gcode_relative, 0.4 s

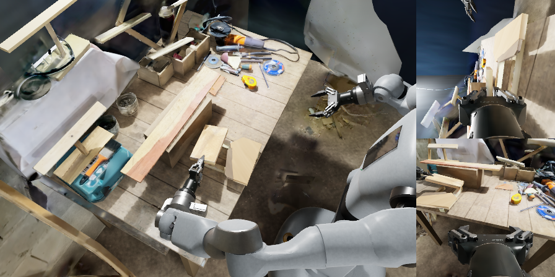R 303 -343 117, 79 20 -57, 25 -97 0, 102. L 583 80 97, 16 -96 -22, -12 20 -97, 17. Camera 290 566 1130, 26 -47 -84, -88 -47 -1

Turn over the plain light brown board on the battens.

T2 G91 G1 X-36.3 Y-8.4 Z37.4 A-1.9 B30.5 C18.6 S0.0
